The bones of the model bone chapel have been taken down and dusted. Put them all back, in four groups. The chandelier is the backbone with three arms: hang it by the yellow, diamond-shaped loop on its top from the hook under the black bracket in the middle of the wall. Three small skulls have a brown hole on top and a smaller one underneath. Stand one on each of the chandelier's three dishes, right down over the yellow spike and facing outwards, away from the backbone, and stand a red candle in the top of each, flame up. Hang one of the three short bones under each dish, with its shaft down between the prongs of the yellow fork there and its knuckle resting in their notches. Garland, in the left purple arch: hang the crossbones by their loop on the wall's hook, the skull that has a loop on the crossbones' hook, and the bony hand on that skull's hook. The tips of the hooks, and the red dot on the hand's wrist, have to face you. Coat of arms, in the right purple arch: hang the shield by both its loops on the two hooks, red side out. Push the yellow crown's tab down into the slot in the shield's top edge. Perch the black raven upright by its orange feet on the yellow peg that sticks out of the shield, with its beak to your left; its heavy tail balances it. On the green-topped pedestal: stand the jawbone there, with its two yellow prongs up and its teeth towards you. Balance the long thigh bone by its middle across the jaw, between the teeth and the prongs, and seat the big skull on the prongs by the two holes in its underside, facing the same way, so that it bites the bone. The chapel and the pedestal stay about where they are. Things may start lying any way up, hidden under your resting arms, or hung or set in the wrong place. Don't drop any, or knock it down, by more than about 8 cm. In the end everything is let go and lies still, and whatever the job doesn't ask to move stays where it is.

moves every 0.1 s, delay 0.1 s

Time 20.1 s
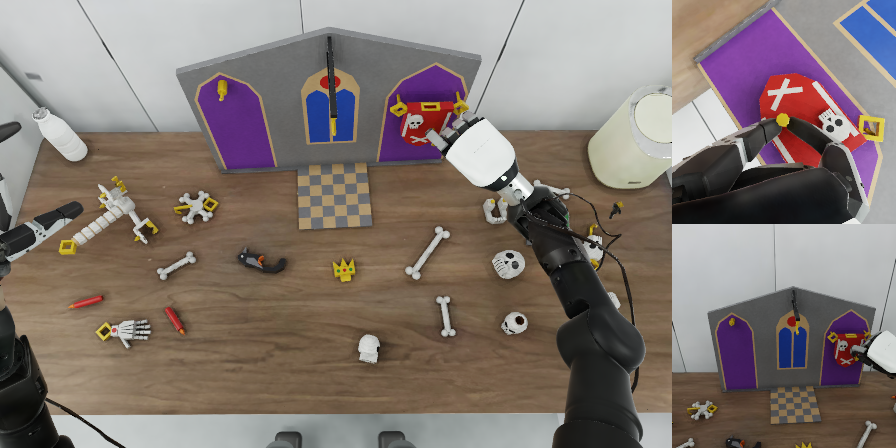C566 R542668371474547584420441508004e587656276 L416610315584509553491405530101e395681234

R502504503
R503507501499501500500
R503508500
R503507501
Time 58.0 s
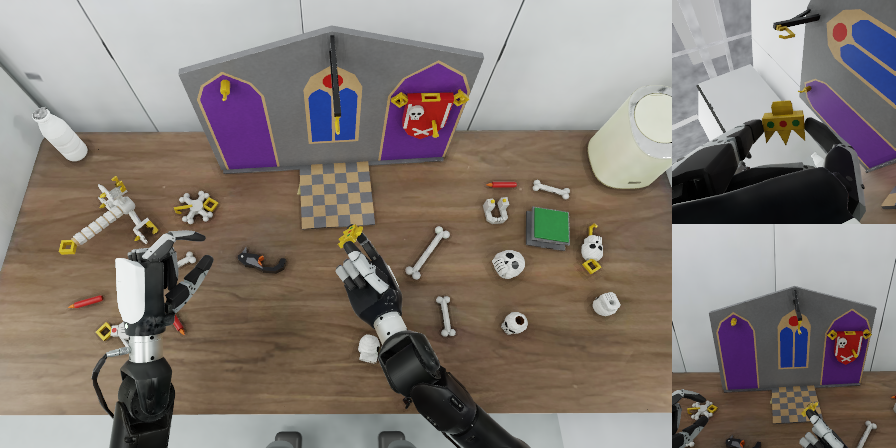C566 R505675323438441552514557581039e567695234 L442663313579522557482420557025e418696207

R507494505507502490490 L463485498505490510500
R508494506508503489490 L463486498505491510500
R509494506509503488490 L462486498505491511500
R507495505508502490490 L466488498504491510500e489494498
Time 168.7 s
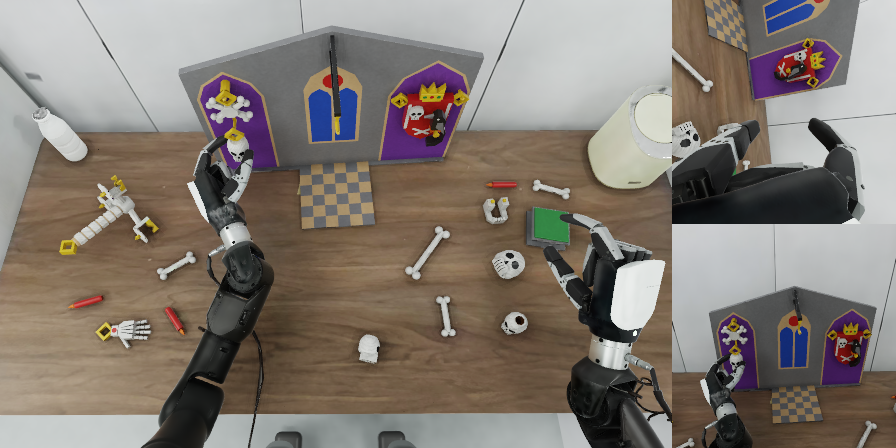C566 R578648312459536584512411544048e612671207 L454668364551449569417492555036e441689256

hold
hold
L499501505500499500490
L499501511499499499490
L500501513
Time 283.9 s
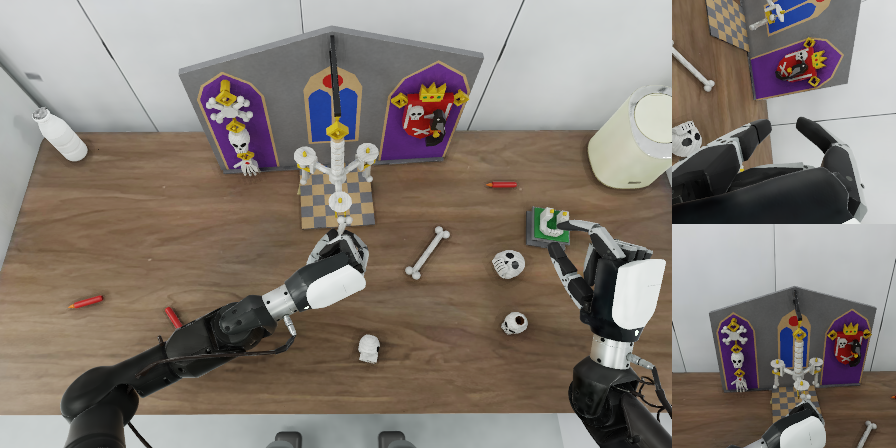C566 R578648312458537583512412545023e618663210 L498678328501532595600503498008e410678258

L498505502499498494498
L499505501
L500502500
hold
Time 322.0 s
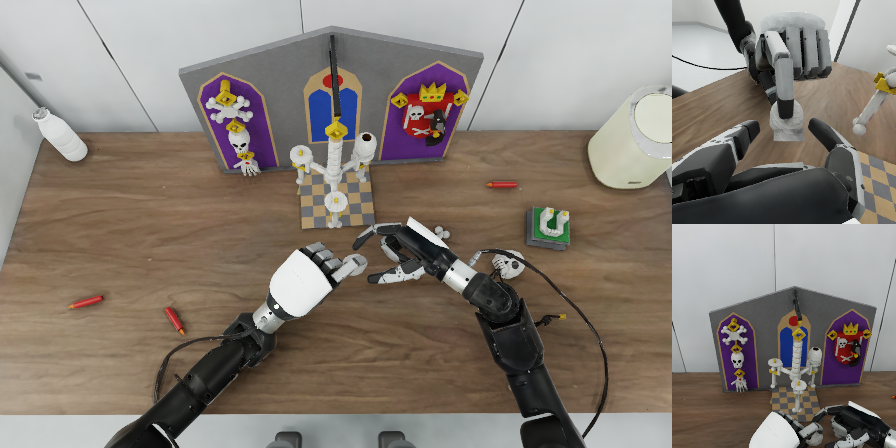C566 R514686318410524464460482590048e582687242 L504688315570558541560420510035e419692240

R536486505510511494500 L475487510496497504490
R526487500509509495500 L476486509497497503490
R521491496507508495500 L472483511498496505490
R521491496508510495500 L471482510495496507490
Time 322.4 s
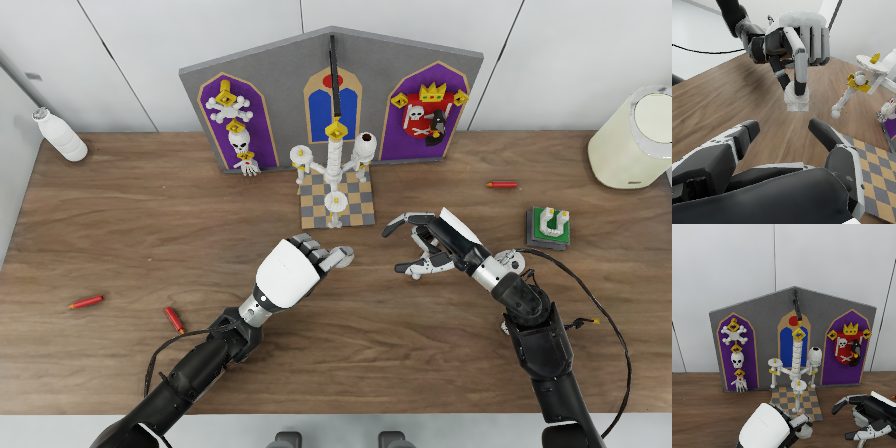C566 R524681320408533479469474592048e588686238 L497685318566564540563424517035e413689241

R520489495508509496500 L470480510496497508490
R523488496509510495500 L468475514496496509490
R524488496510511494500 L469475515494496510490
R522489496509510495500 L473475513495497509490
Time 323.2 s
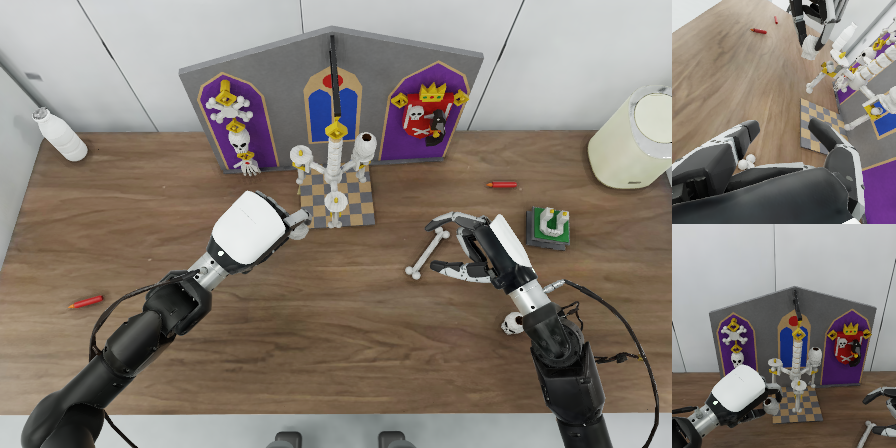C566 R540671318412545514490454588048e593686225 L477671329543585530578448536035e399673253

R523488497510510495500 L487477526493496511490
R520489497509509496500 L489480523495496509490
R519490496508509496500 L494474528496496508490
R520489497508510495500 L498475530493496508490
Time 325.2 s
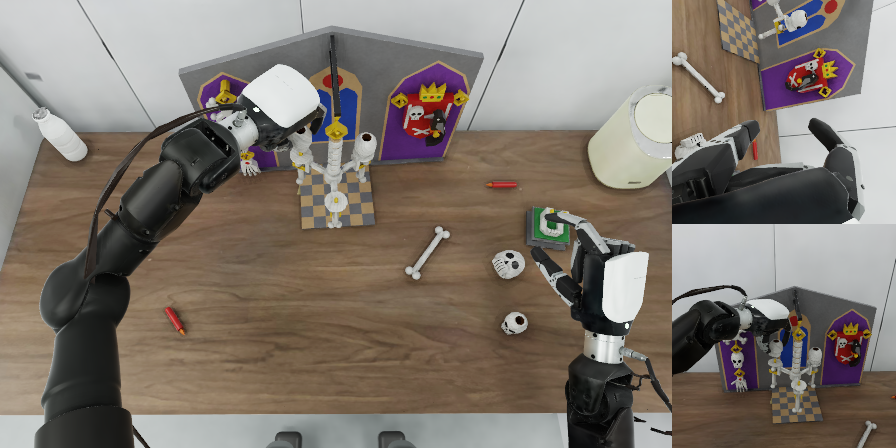C566 R575651314453540579511414550048e590689208 L482653359511599506582488556035e417640288

R506496498503503498500
R507495498503503498500
R507495498503503498500
R507495498503503498500
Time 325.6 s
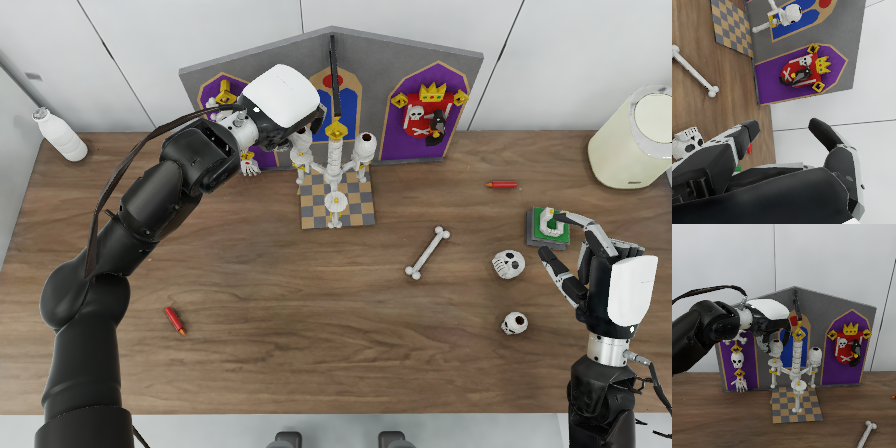C566 R577649313456538582511412546048e590689207 L482653359511599506582488556035e417640288

R504497499502502499500
R502499499
hold
hold
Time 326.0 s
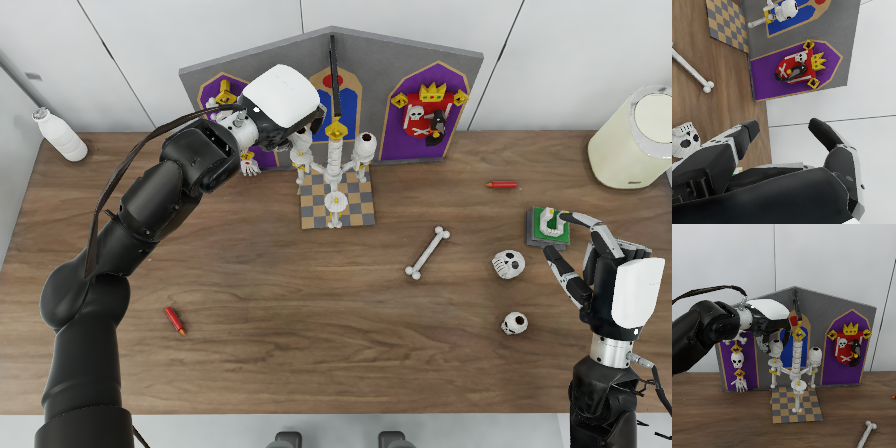C566 R578648313458536583511411545048e590689207 L482653359511599506582488556035e417640287

hold
L498505500
L497510500501501501490
L498513499
L499512498
L499508499
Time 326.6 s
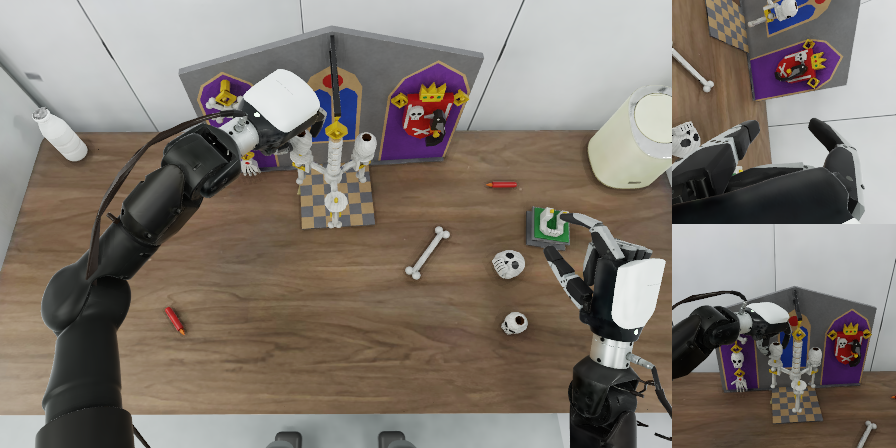C566 R578648312458536583511411545048e590689207 L482656359510599507583488555035e416642287

L499506499
L499506500499500499490
L500507500
L502506498498500497490
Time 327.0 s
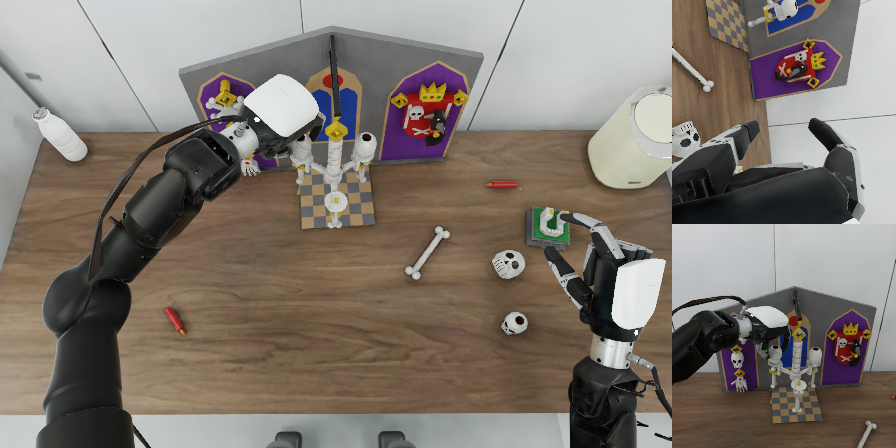C566 R578648312458536583511411545049e590689207 L481658359511599506583488555035e416643286

L505505497498500494490
L504503498498500495490
L501502499
hold
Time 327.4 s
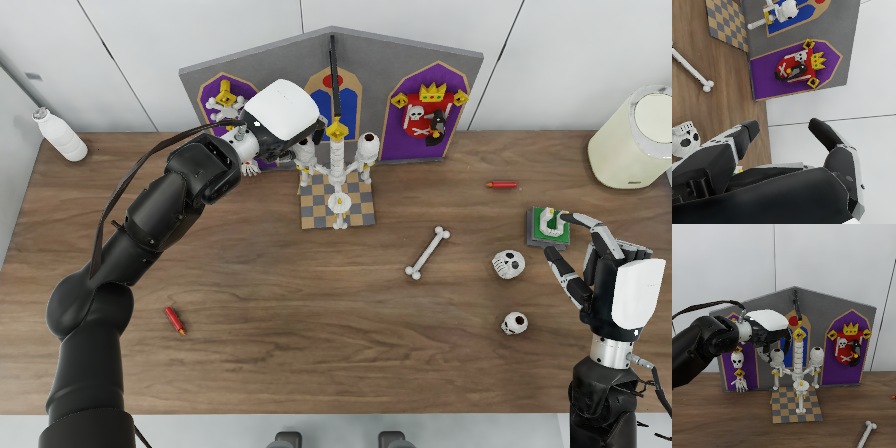C566 R578648312458536583511411545049e590689207 L483660358515599505582485555035e416645286

hold
R503509496495502496500 L500500500500499500528
R505518493490503492500 L500500500500499500528
R506526489486504490500 L500491494500500500521
R505527488484504488500 L500483489500501500506
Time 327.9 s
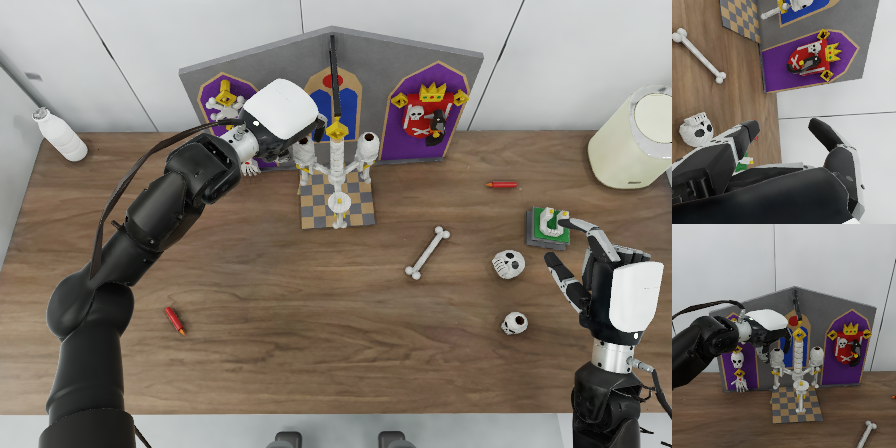C566 R580654311465548580506416554049e592687203 L483659358515599504582485556048e416645286

R504529487483503487500 L499475485
R504528487484503487500 L496470486
R503527488485503488500e500498489 L484476484505496496500
R501526489485502489500e494502493 L474484481508493492500
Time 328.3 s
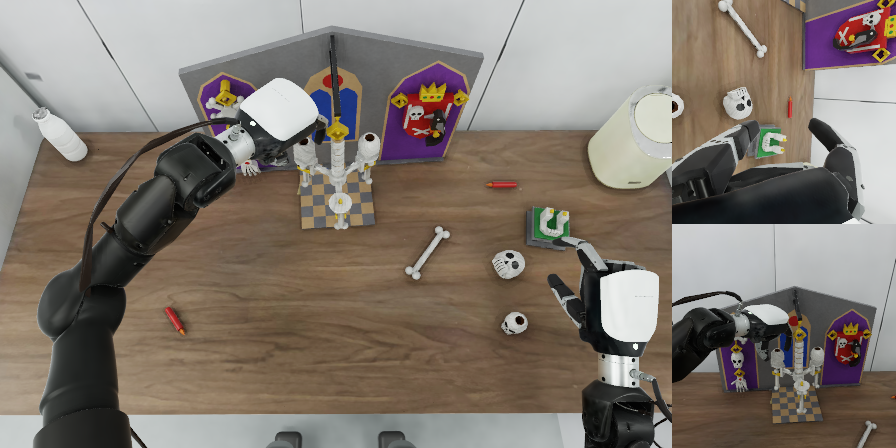C566 R582665307480570568495430571049e595684198 L482650352518598506581482555048e412645284

R500517492490501493500 L474496484506493493500
R501516493491502493500 L471505483505493492500
R502521492488503490500e494503500 L469505480507493489500e480541465
R502516494491502493500e491506501 L475504484505495491500e489537472
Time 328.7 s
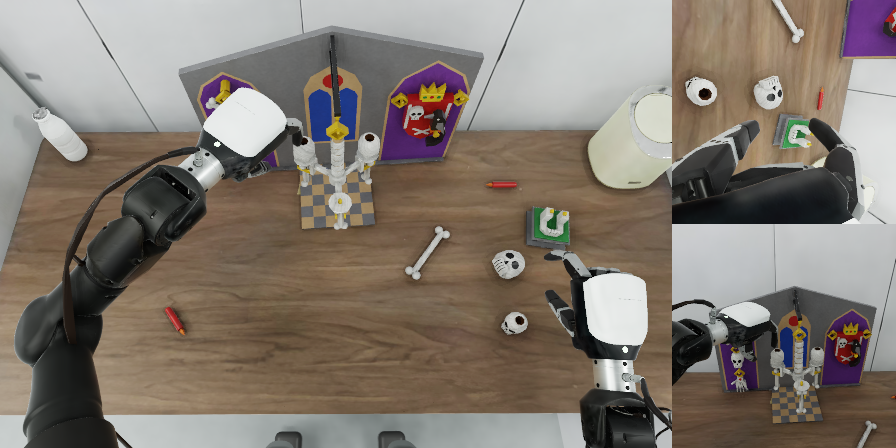C566 R584674304493582556490443582049e594685196 L472648346529594517573467560048e404652276

R499516493491501494500 L475507482504494489500
R503521491488503490500 L472506479507493487500
R503527489485504488500e493505504 L467505475509491485500
R502527489484503489500e490507507 L462509476508490485500e499549447
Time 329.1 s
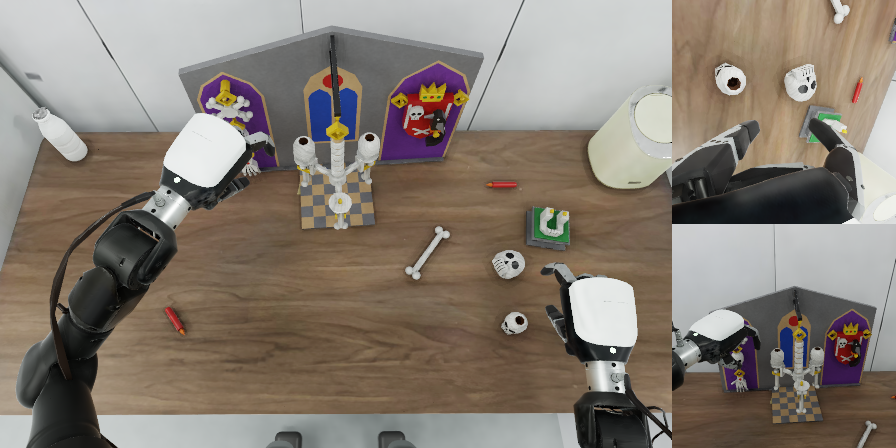C566 R586683300507591542488460591049e592686197 L463648339543586529560449561048e400666263

R498515494491501495500 L475509483504494491500e509538465
R500512495493502495500 L477508483504494490500
R503517493490503491500 L474505481506493488500
R499514494491502494500 L477504485505494491500
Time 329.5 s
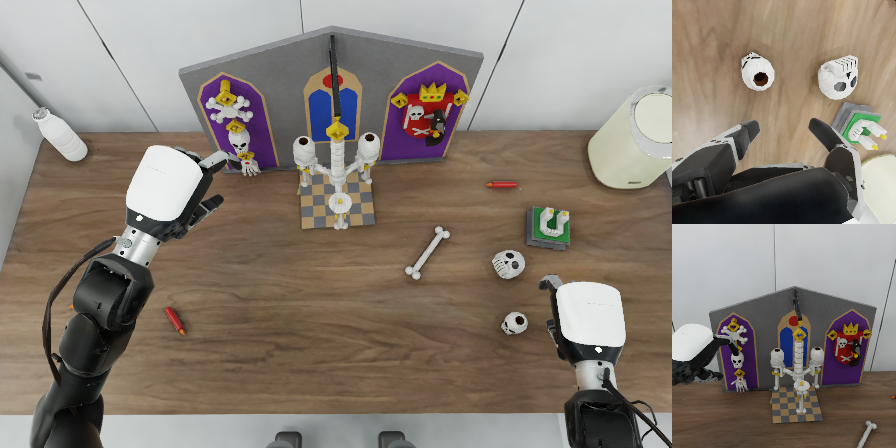C566 R588690296519594527489475596049e590687198 L452649333551575541546435561048e401678248

R496510496494500496500e493505506 L475509484504493491500e512525465
R499509496494500495500e493505505 L473506481506493489500e517528461
R499508497495501497500 L476504484505493490500
R499502500 L474507484504492491500
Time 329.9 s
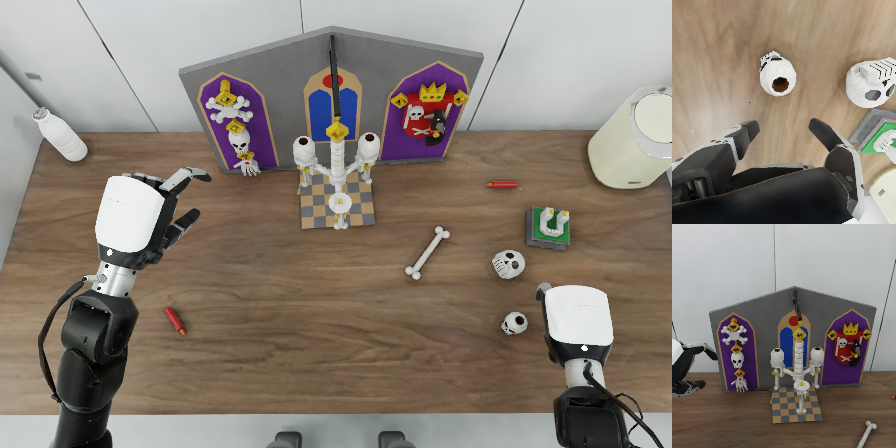C566 R588695294525595518489484598049e588689199 L442651328556566551532427560048e404686235

R497500501 L472505481506492490500
R498500501 L475505483505494491500
R498499501 L473509484504493491500
R498499501 L471507483505492490500e516512468
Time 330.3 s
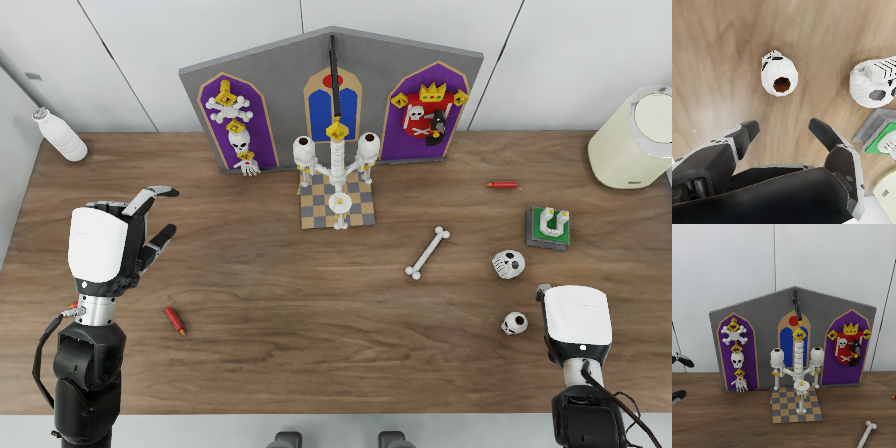C566 R588695294525595518490484598049e587689200 L434651322559554560518418555048e407691223

L474507485504493491500
L477507487503494491500
L481505488504495492500
L483503489503495494500
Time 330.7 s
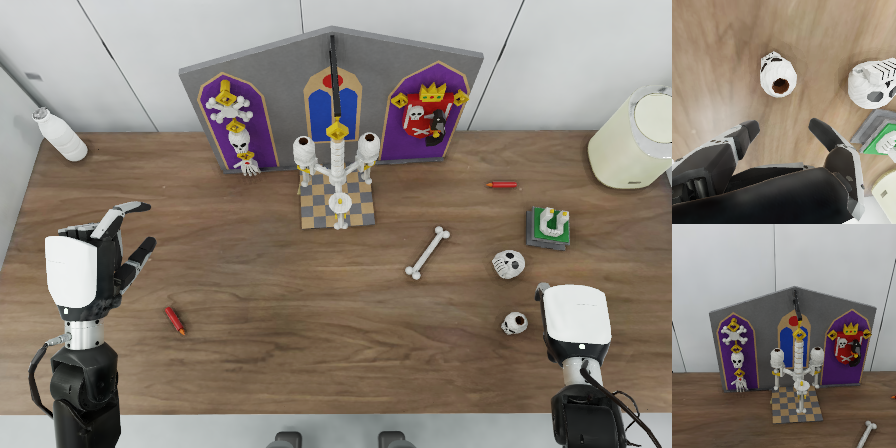C566 R588695295525595518489484598049e587689200 L425652316560542569503413550049e411694214

L487504491502496495500
L490502494502497496500
L492502495502498497500
L493501495502498497500
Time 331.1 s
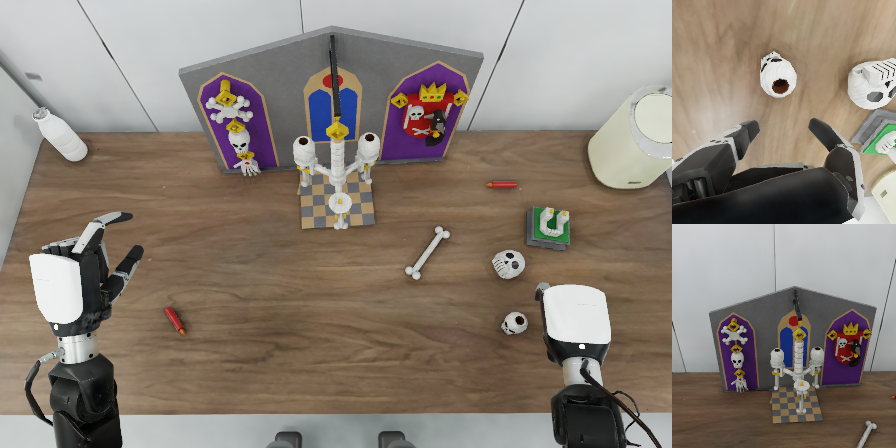C566 R588694295525595518489484598049e587689200 L421653314559537572497412547049e414695210

L493501495502498497500
L494501496502498497500
L493501496502498497500
L495500497501499497500
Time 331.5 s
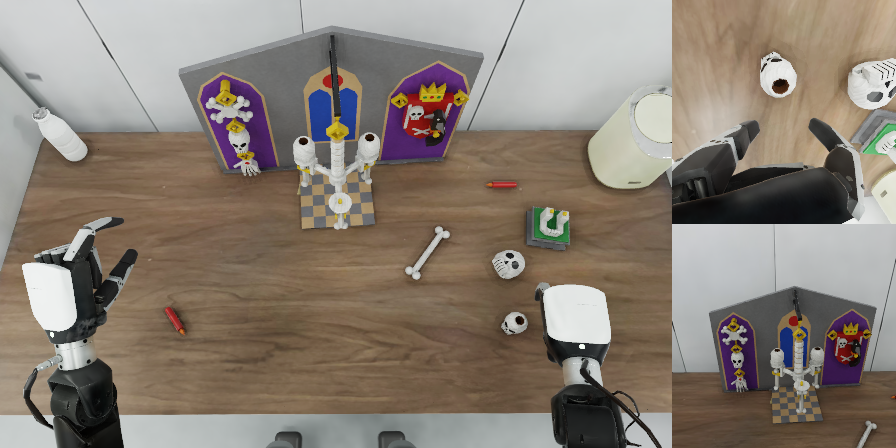C566 R587694295525595518489484598049e587689200 L418653312559532574492411545049e416695208

L497500498
hold
hold
hold
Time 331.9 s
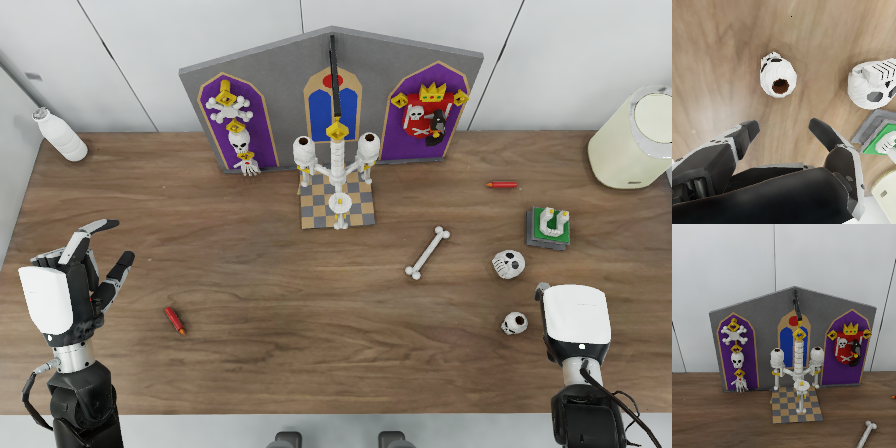C566 R587694295525595518489484598049e587689200 L418653312559531575491411545049e416695208

R494508498
R489514497
R487515497
R488515496
R491513496
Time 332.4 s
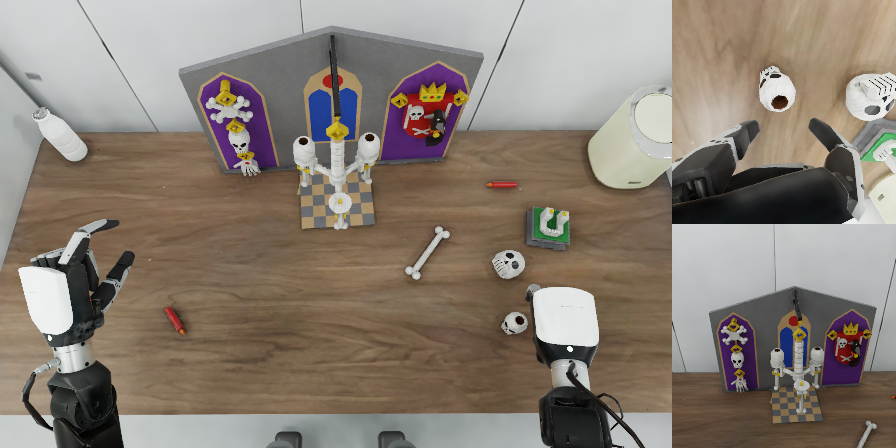C566 R584697295526595520489483598049e583691198 L418653312559531575491411545049e416695208

R491512497
R493511497
R494510497
R494509497
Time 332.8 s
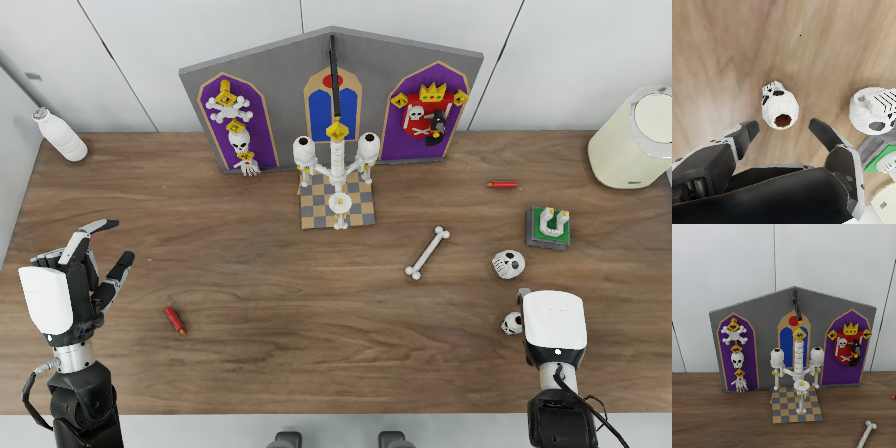C566 R581700294525595520489483598049e579692197 L418653312559531575490411545049e416695208

R494509498
R494509498
R496507498
R498505498
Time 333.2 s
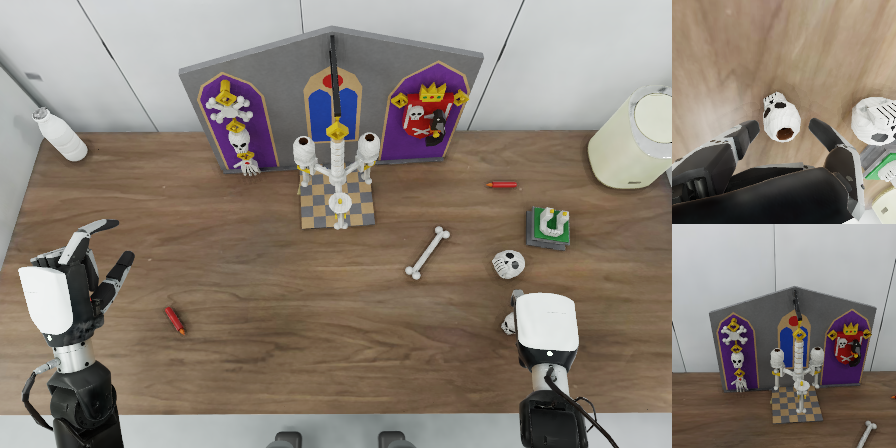C566 R579702294525595519489483598049e577693196 L418653312559531575490411545049e416695208

R500503499
R501503499
R501503499
R500502499
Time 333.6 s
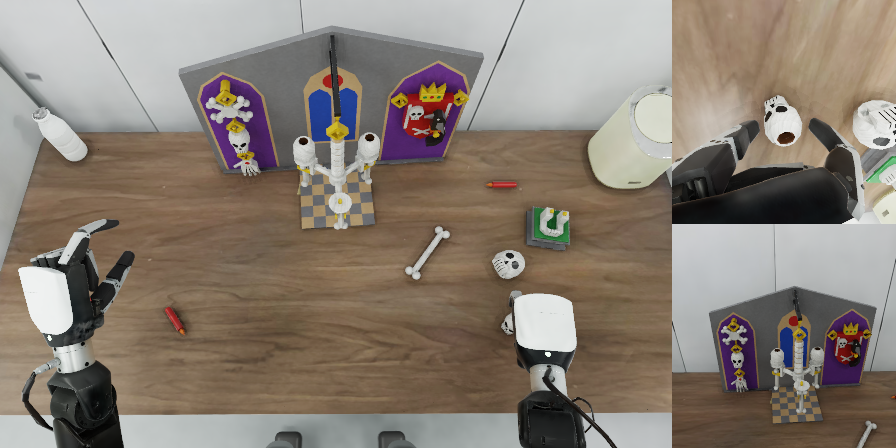C566 R579703294525595519489483598049e577693196 L418653312559531575490411545049e416695208

hold
hold
hold
R500500500500500500460
R500500500500500500460
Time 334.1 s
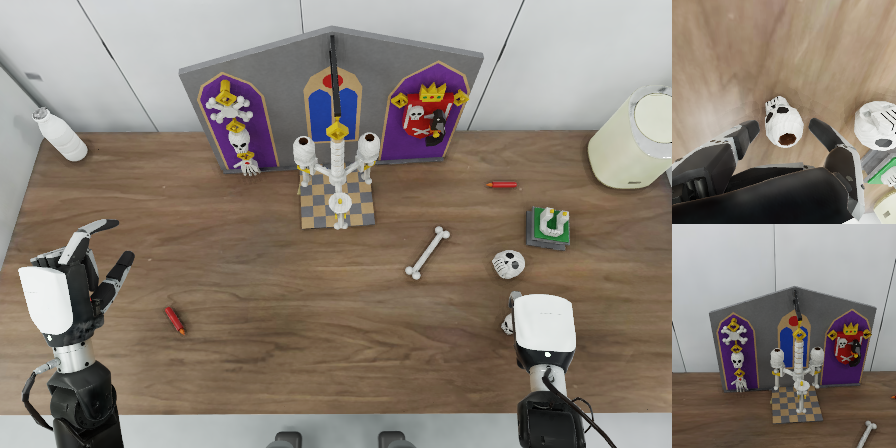C566 R579703293525595519489484598035e577693195 L418653312559531575490411545049e416695208

R500500500500500500469
R500500500500500500471
R500500500500500500471
R500500500500500500471
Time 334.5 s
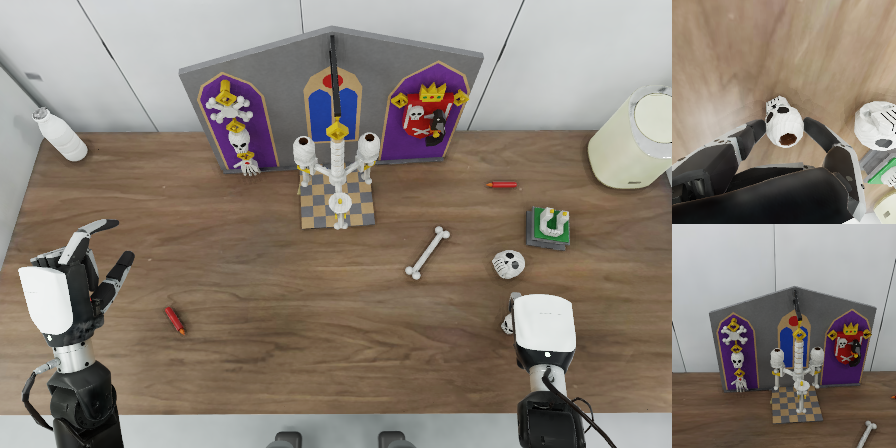C566 R579703293525595519489484598035e577693197 L418653312559531575490411545049e416695208

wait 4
R500486500
R500472501
R488463512502494500490
R476457524505488499490
R469463527504486500490
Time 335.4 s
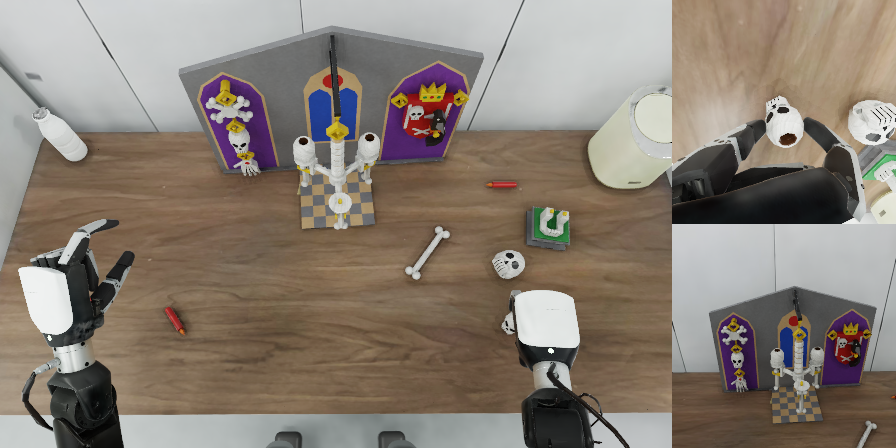C566 R575695295524596517484486598035e580693204 L418653312559531575490411545049e416695208

R468469525504486500490
R470473522503487500490
R470475520502488501490
R469476520502488501490
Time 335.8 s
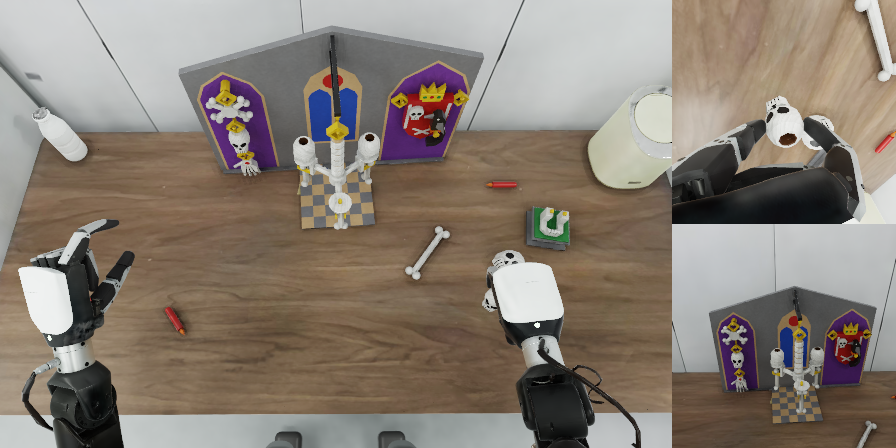C566 R564687302519596522469485594035e584692219 L418653312559531575490411545049e416695208

R469477520502488501490
R469477519501488500490e511485546
R468476519501488500490e519478548
R470476518501488500490
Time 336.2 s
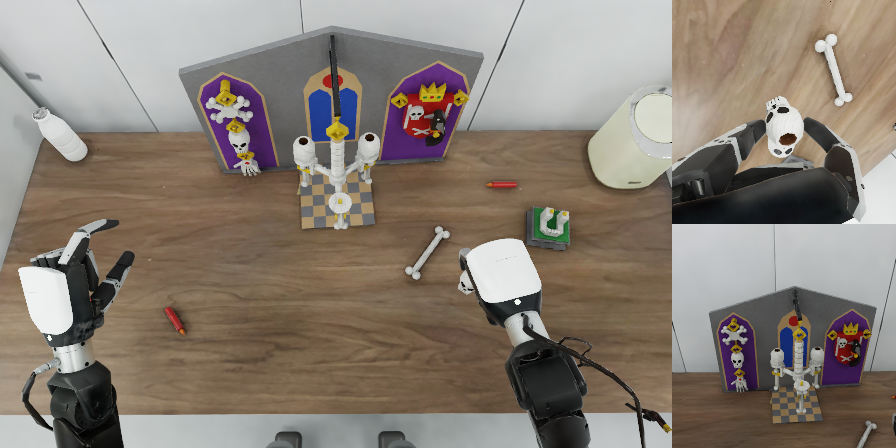C566 R552679309513596525455484588035e586687234 L418653312559531575490411545049e416695208

R470476518501488499490
R470476518501488498490e515468548
R471477518501488498490
R466472520501488499490
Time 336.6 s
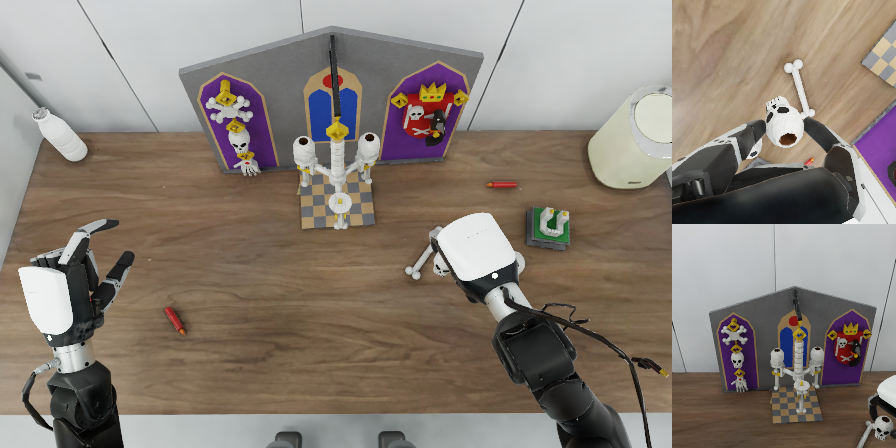C566 R540672314510596526441485579035e591677251 L418653312559531575490411545049e416695208

R460467523501488500490
R457463525501486499490
R457461525502486499490
R456460525503486500490
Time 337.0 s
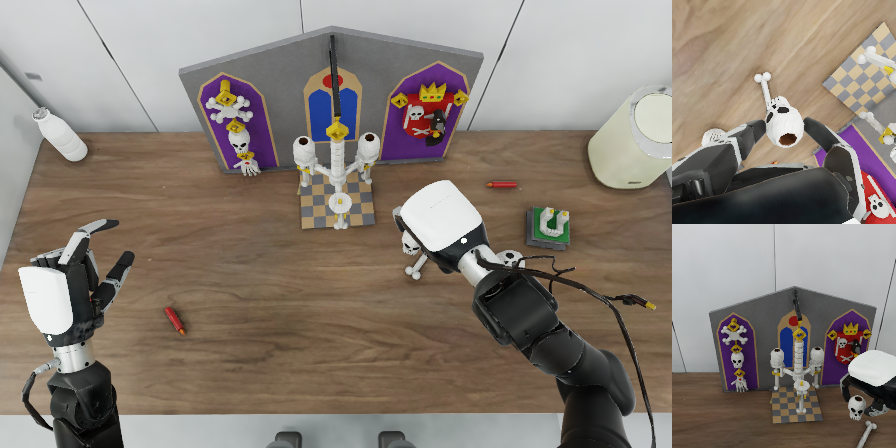C566 R525663322506597525428487568035e588666268 L418653312559531575490411545049e416695208

R453460524502485500490
R453462524502485500490e480455540
R453462525502485500490e482451537
R464474523501488499490
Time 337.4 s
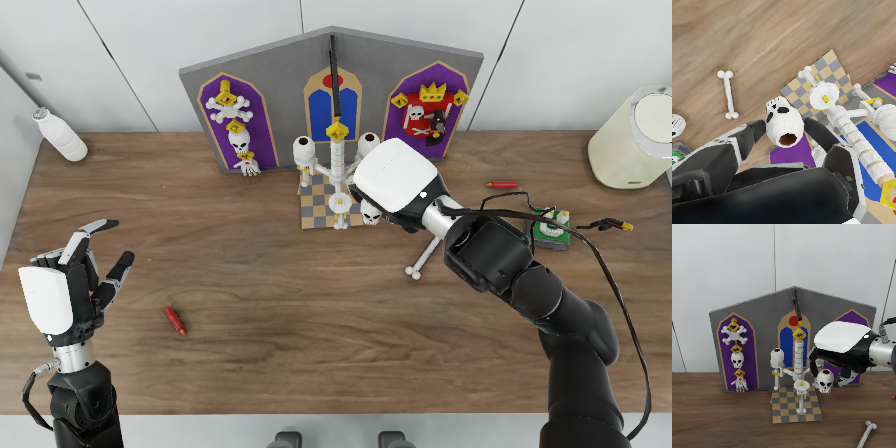C566 R507651329499597526415485551035e580654281 L418653312559531575490411545049e416695208

R476485520500491499490
R480492514499493500490
R486497510499495500490e499482508
R492502505e505487503
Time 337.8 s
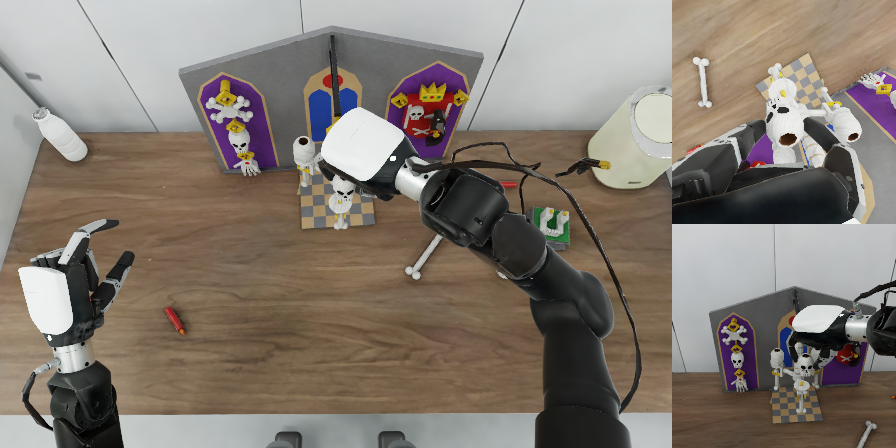C566 R499648335497597525410486542035e576646287 L418653312559531575490411545049e416695208

R500505502
R503507502
R501507500
R502508500
